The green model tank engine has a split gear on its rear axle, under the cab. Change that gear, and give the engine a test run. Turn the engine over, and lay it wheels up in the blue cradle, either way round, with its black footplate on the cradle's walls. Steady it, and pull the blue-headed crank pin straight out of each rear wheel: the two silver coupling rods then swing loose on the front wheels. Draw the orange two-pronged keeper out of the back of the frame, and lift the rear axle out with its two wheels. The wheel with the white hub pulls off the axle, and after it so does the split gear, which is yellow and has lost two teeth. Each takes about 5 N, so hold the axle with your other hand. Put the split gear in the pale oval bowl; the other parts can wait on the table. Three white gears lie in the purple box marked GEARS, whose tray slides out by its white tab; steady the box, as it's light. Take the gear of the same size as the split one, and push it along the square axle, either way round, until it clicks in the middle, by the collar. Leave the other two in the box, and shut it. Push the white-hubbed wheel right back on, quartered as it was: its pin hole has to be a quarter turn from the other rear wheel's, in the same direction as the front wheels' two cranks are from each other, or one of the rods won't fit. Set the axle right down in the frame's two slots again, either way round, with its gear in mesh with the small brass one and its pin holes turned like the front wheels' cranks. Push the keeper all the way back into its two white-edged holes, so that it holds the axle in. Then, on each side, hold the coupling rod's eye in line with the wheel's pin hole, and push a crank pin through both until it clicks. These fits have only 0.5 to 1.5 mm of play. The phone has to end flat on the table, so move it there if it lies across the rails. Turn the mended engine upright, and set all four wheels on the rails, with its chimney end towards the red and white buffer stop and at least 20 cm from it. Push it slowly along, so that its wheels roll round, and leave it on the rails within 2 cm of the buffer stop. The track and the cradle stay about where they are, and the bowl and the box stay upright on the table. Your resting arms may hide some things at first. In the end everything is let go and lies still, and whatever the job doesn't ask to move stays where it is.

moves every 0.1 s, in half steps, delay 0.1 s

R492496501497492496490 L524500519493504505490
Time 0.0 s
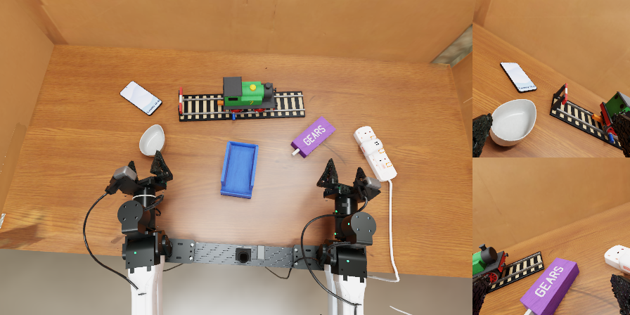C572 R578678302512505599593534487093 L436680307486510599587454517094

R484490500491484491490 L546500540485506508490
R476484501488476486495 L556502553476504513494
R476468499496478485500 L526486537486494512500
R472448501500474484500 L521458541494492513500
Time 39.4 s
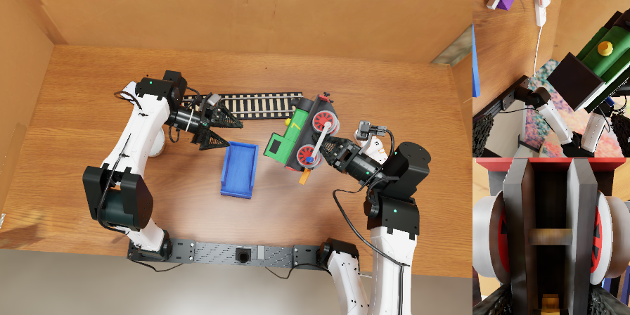C572 R549645308429521567546586521043 L501660315593531480535407515093

R454532515484506452490 L461502487569512494500
R459536519477512453490 L461504485569512494500
R461536520477512453490 L461504485569514494500
R462534518477514453490 L460504485569514496500
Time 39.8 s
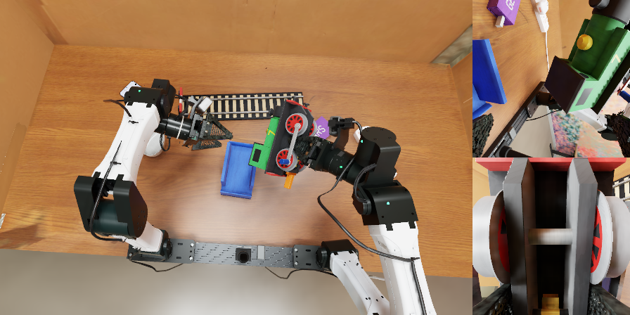C572 R535649308435548559567573514043 L494663312593535485532407484093

R462532516477514455490 L459504487569514496500
R460532515475514455490 L460506485569514496500
R460530517475516457490 L462506483569516498500
R458530517477516457490 L462506483569516498500
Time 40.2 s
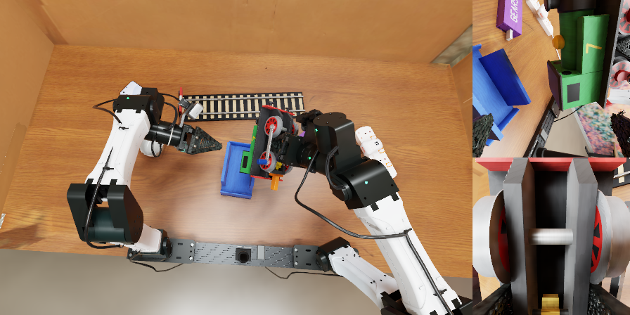C572 R525655308451572549584555504043 L488667310592537490530415457093

R458530515477516457490 L462506483569518498500
R458528513477514457490 L461508485568518500500
R458530513477514459490 L461508485570518500500
R456530511479514459490 L461508485568518500500
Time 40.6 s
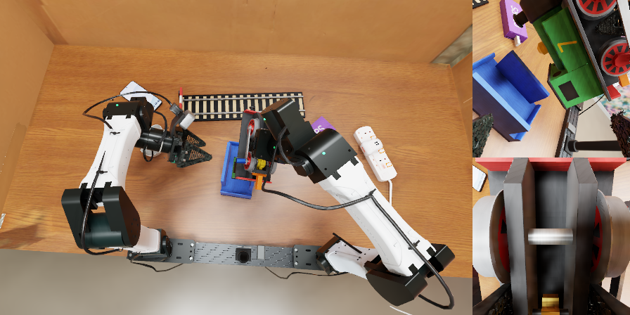C572 R515659309470588537594534495043 L482670308592540494526430433093

R455532509479512457490 L461508485568520502500
R459530507479510459490 L463508486566520502500
R475524509487510470490 L475502489554516503500
R489530507494510479490 L477500491550514502500
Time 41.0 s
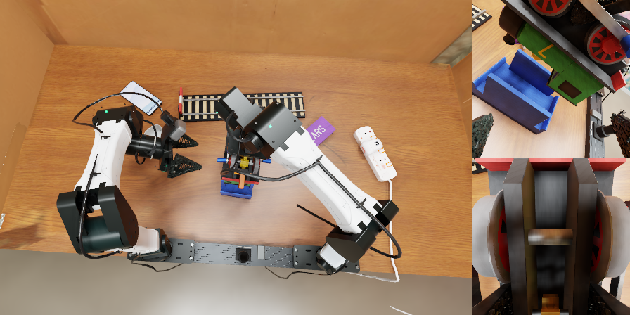C572 R505663310490597524599513490043 L476673306591542497520451415093

R504532502496508483490 L479498491544512501500
R508536497494506481490 L477500491540510501500
R509536495494504483490 L483498492536510500500
R511532493494502485490 L483498494534508502500
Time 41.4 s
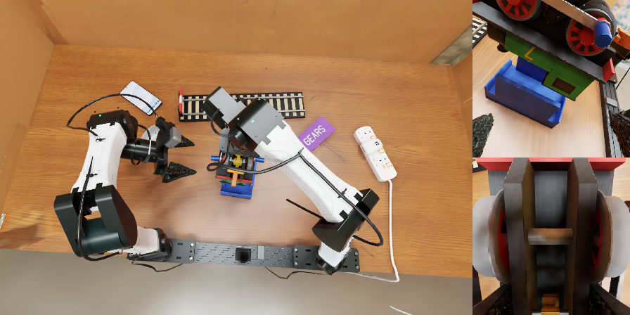C572 R502667312495597523599508487043 L473674304590543499515466407093

R515526494495502487490 L483498494532508502500
R517526494495502487490 L483498494530508502500
R517530494495502487490 L483498492530508502500
R517534494496502485490 L483500492530508500500
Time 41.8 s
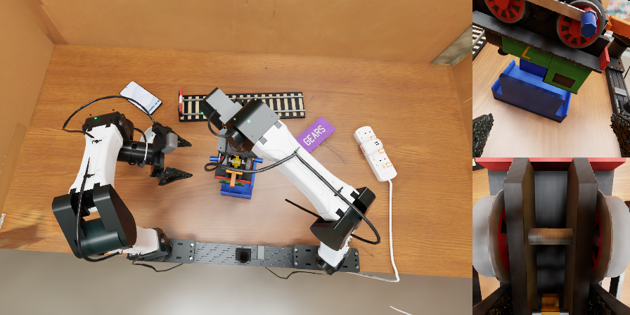C572 R502668312495597523599508487043 L471676303590544500511478403093

R519534492496502485490 L489498495524504501500
R522534488494500485490 L494494499518504500500
R524532489494500485490 L496492500512502499500
R524528489494500485490 L496490502510500499500
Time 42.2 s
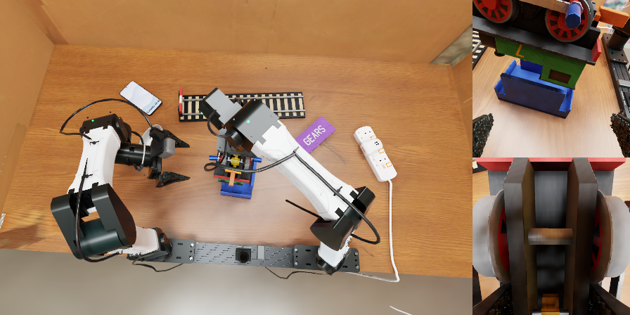C572 R501668312495597523599508487043 L469676302590544501508485401093

R522526488494500485490 L496490502508498499500
R522526488494500485490 L496490502508498499500
R519522490495500487490 L498490502506498499500
R515514492497500490490 L500492502
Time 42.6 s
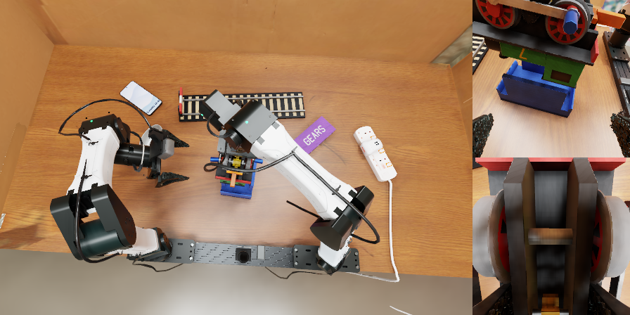C572 R502670312498598522599505487043 L469676302590544502508488401093

R509506495499500494490 L500494502
R504502497 L500496502
L502496502
L502496502
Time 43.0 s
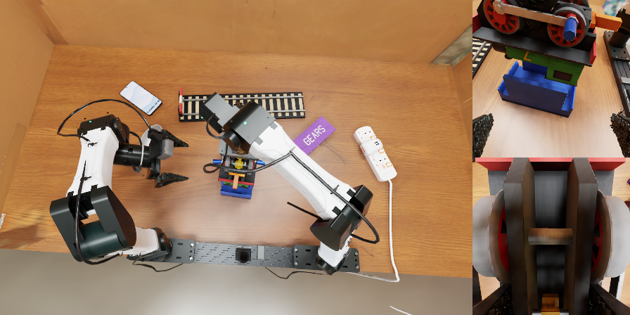C572 R504672311501598521599502487043 L469676302590544502508489401093

hold
hold
hold
hold
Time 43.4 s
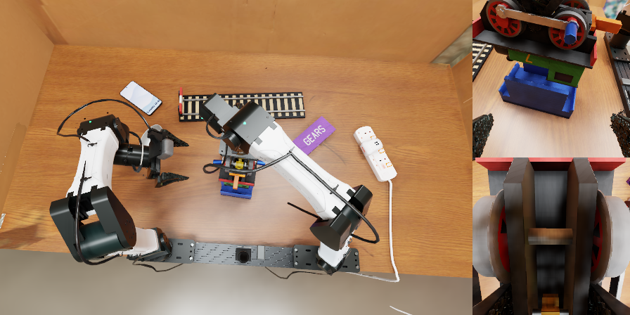C572 R504672311501598521599501487043 L469675302590544503509489401093

R502502500498502502490
R504508500
R504514500
R500514502
R498512504501502506490
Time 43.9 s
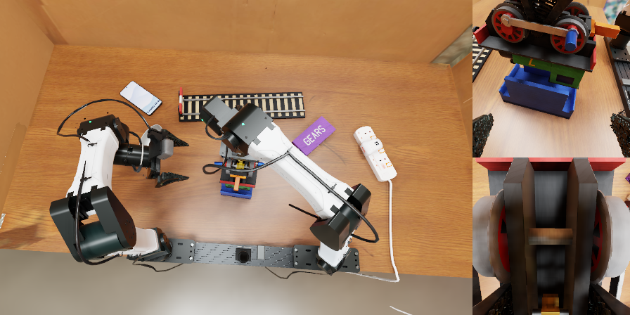C572 R504675310503598519599499487043 L469675302590543503509489401093

R498514502501502506490
R500524500501500506490
R500530500501500506490
R502530500501500506490
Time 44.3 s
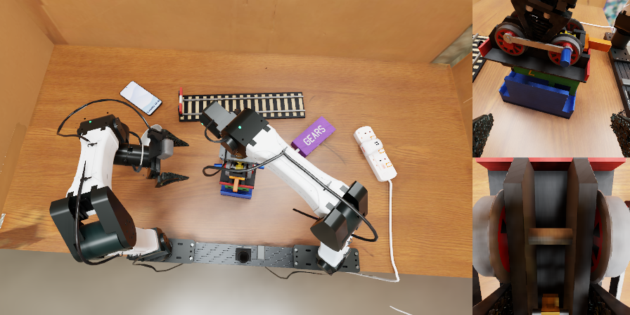C572 R504681311503598519599499486043 L469675302590543503509489401093

R502524500501500506490
R500512498503500506490
R500504500503500506490
R502500500503500506490
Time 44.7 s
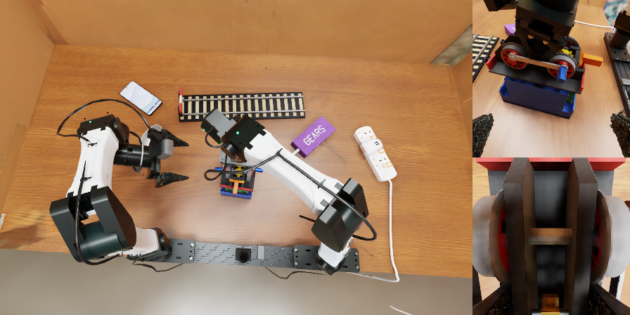C572 R504688310504598518599499486043 L469675302590543503509489401093

R502502502503500506490
hold
R500504498
R498504500
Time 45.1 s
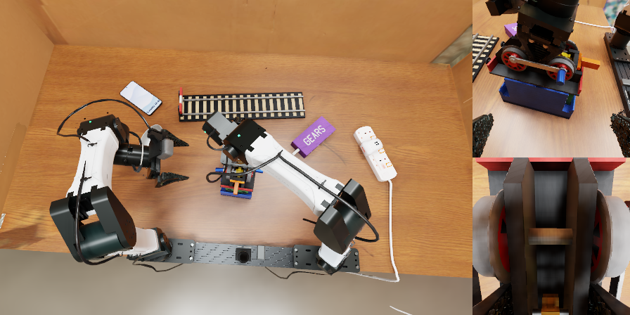C572 R504691311503598520599500486043 L469675302590543503509489401093

R500506500
R500508500
R498508500
R498508500
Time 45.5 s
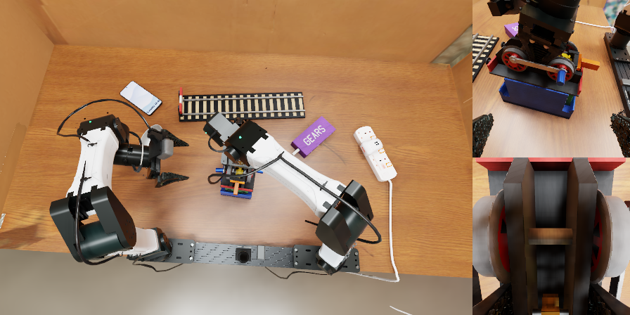C572 R504691311502598521599501486043 L469675302590543503509489401093

R498508500
R498508500
R498508500
R498508500
R498506498
R500506498
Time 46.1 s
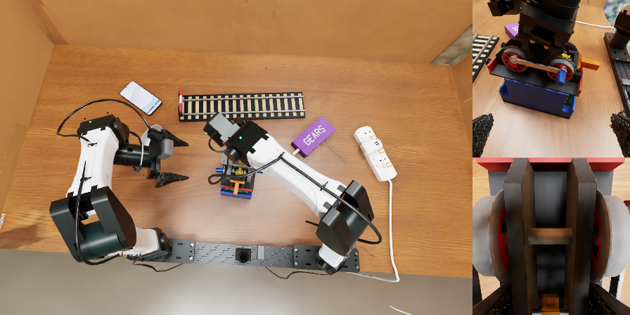C572 R504691311501598521599502486043 L469675302590543503509489401093

R498506498
R500508500
R500508498
R500506500
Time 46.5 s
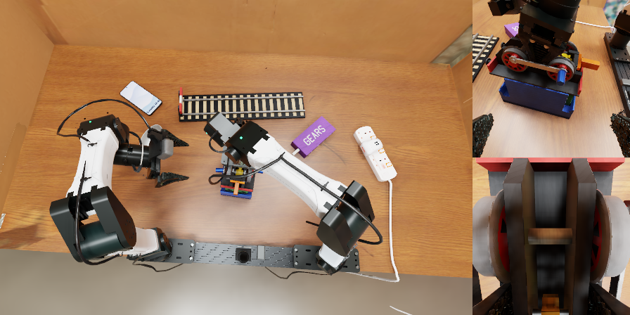C572 R504691311501598521599502486043 L469675302590543503509489401093

R500506500
R500506500
R500506500498498500514 L524510501497514510460
R500506500498498500513 L550518500494526517460
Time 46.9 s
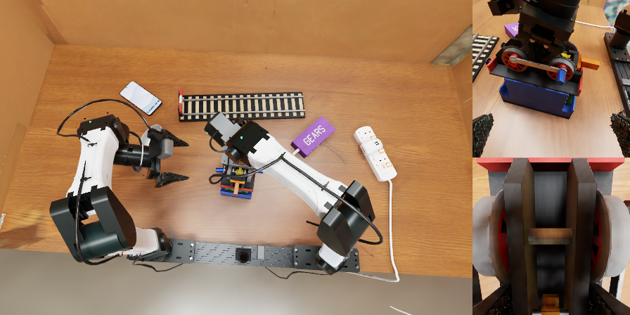C572 R504691311501598521599502486043 L469675302590543503509489401093

R500504498498498498509 L564524500491536525460
R504502498 L565530498484536530477
R504502498 L557540497485524524489
R504502498 L551548494486514518500
